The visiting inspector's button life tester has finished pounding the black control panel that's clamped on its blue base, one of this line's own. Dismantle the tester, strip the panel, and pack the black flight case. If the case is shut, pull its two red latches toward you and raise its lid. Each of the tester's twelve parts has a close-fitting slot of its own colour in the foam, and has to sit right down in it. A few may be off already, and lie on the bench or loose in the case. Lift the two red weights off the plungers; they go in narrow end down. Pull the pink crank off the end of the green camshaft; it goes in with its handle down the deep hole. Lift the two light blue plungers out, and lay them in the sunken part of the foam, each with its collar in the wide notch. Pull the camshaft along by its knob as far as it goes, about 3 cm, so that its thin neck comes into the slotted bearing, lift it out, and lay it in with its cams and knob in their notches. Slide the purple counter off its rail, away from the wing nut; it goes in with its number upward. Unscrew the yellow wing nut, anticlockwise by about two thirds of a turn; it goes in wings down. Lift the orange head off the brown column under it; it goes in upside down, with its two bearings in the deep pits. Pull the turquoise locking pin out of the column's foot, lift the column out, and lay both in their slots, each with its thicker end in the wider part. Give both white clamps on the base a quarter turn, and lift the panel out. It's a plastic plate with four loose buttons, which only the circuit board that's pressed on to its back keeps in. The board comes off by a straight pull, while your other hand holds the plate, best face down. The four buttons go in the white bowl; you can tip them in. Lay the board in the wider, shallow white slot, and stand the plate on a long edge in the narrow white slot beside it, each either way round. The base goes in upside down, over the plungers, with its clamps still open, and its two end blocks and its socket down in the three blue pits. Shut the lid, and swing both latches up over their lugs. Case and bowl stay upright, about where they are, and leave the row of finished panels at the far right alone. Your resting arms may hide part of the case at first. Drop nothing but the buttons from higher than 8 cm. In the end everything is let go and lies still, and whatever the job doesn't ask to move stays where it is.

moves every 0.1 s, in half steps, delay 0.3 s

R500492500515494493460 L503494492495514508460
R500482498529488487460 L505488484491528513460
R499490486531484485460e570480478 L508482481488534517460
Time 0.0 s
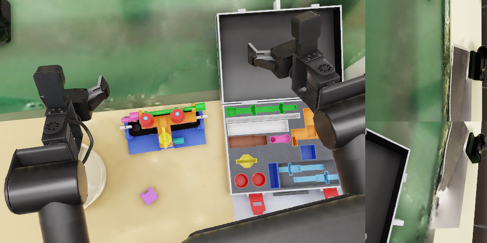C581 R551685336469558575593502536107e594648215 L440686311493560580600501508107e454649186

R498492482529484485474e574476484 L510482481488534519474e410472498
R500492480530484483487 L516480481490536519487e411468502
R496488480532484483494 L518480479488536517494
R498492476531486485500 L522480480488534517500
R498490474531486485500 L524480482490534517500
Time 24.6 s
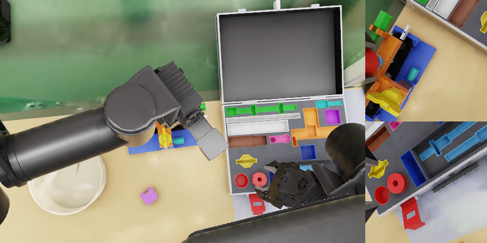C581 R548694251477597511455499411046e632624244 L498686287499600499421499439035e426615246

L496496502
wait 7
R497478508501490512507 L504492500507502485490
R495454516502482524507 L506484503515506469490
R499438536506480523505 L502482498515506469490
R500436542506482521500 L502484496513504471490
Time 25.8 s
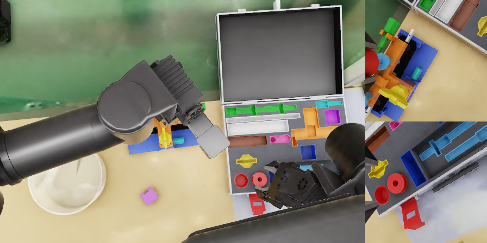C581 R547692250472596509458496409048e634621244 L499681289503600502420504440035e423613245

R498452542507488517500 L506488497508504479490
R498456542507488515500 L504490496508504481490
R494448546505486516500 L512486497510504477490
R495446552507488515500 L506486497508504477490
R493448556507488515500 L510486497510504477490
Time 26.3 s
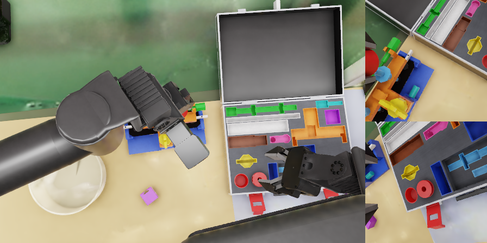C581 R546679257453588505474491404052e644605248 L501676289528595513422530446035e414611236

R491448555505486516500 L510486499510504477490
R493450558505488516500 L512486497510504477490
R493452560507488515500 L512486499510502477490
R489452559507488517500 L512486497510504477490
R487452557505488516500 L512486497510504479490
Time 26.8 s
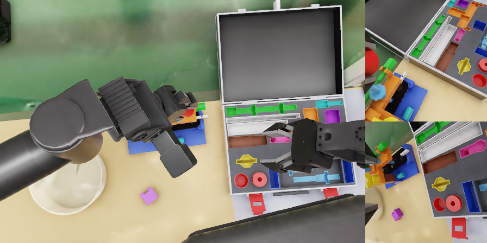C581 R543665269439579500488490401052e648592249 L504672289548585520429552453035e409610229

R487456559505486516500 L512486499510504477490
R480454563506486521500 L516484497510506473490
R484464549505490516500 L510490499508504479490
R478470542504486518500 L514488499510504477490
R470468544504480526500 L522482500515504469490
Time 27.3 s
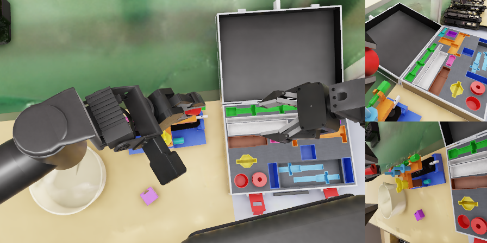C581 R538652283427568492504493400052e648589250 L509666289568568526442572463035e406610223

R467484537504482528500 L520482498515506467490
R464498523504482526500 L520484498513506467490
R477506506501488516500 L520484500513506465490
R492506503 L522484498515506465490
L520486498515506467490
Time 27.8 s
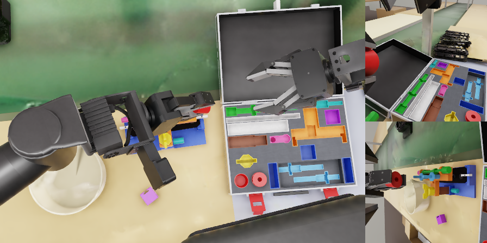C581 R531647290417552481521499402052e646595252 L514660289584545530461589475035e406612221

L518490496513506469490
L512496497508504481490
L512498499506504480490
L512490499510504475490
L512496499508504479490
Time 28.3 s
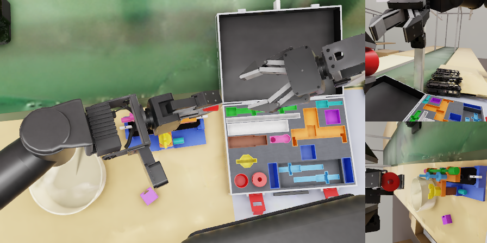C581 R530647291416550480523499403052e644599253 L518656289594517529486598488035e409617221

L512496497510506475490
L512492497515506467490
L510498497513506465490
L508502497513508465490
L506504499508504481490
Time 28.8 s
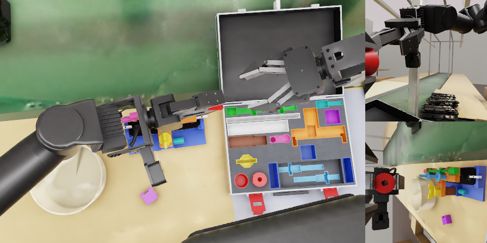C581 R530647291416550480522499403052e644599253 L520653289596490525510599500035e414621224

L506506499
L502504498
hold
hold
hold
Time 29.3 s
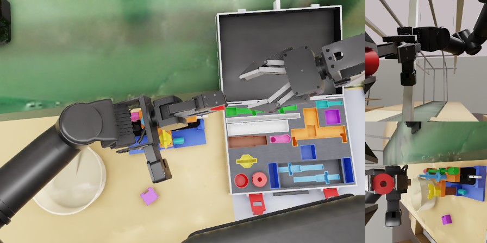C581 R530647291416550480522499403052e644600253 L521653289594474521525597506035e420626227

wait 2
R482510494502502498500
R469518489
R471508487502502500500
R476506494
R478508496
R478508496
R482506498
R484504501
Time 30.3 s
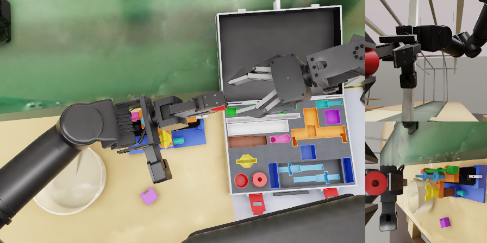C581 R524651288416551482521500402052e641604254 L521653289594474521525597506035e420626227

R486506501
R486506501
R486506499
R490502501
R496500502
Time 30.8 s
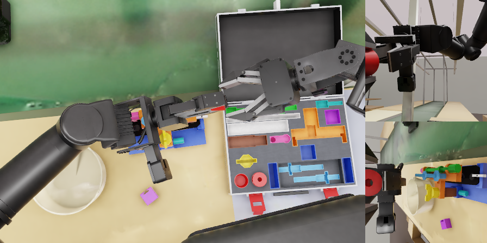C581 R520653288416551482521500402052e639608255 L521653289594474521525597506035e420626227

R500498504
R500498504502500500460
R500498504502500500460
R500498502502500502460
R498498500502500502466
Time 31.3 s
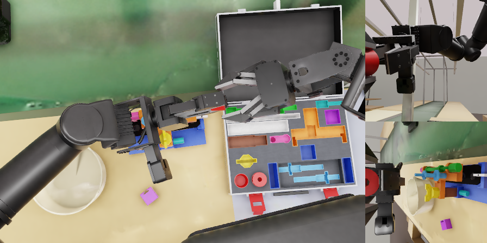C581 R519654287416551482521500402041e638610255 L521653289594474521525597506035e420626227

R500498500500500500466
R500498500500500500466
hold
hold
hold
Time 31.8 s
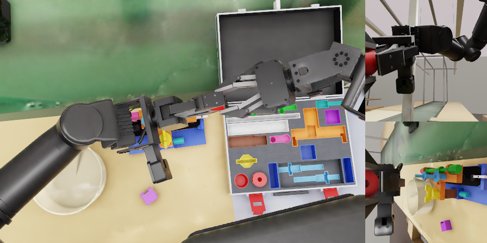C581 R519654288416551482521500402035e638609255 L521653289594474521525597506035e420626227

hold
L500500500500500500514
L500500500500500500508
L500500500500500500506
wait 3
L472508494
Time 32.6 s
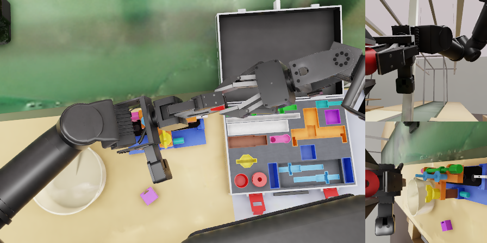C581 R519654288416551482521501402035e638609255 L521653289594474521525597506043e419626226

L443516487
R506472505499504494490 L435520488
R511444509497508490490 L447518491
R513422515501508490490 L453514492
R509450511501504494490 L468510495
R510450505501506490490 L488506499
R518442496494510481490
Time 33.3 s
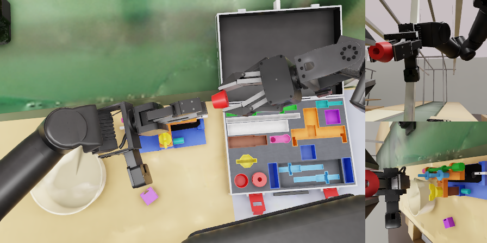C581 R521645288418555484516496401035e639605257 L509656286594473521526596506043e416624224

R516428499497510484490
R517444489498512480490
R521460472496514472490
R519482462497514470490
R516500459497512470490
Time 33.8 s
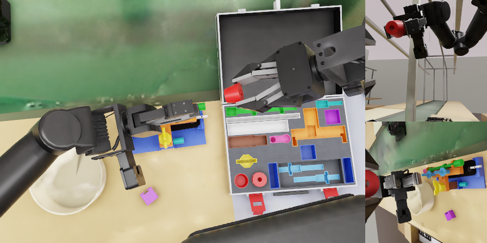C581 R526634286427567487506487401035e637600264 L507657286594474521525597506043e415623223

R514524455495510469490e474462544
R514540453495510469490e483450537
R515534471496506478490
R510540473496504480490
R509552467496508476490
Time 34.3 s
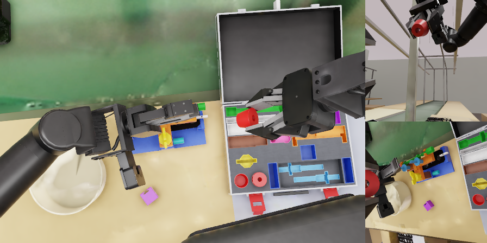C581 R531636274447584491489483402035e629597275 L507657286594474521525597506043e415623223

R509550463496506478490
R509552465496506478490e474496522
R509560465496506476490e466504523
R511560465496504476490
R509560467496506476490
